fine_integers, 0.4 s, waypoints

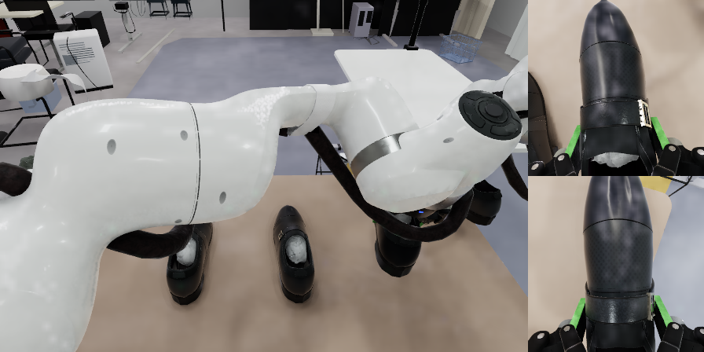R 605 -527 86, 13 4 -99, 28 -96 -1, 75. L 422 -278 151, 40 -9 -91, -24 -97 -1, 75. Camera -16 1 628, 78 -2 -63, -3 -100 0
60528,-52725,8577,-30779,-4457,-2074,7520,42208,-27826,15121,30042,-3671,6499,7509

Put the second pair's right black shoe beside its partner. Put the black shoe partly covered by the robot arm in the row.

53481,-38417,8657,-31109,-2412,-2121,5662,43198,-12091,15399,30494,-1948,6411,5664
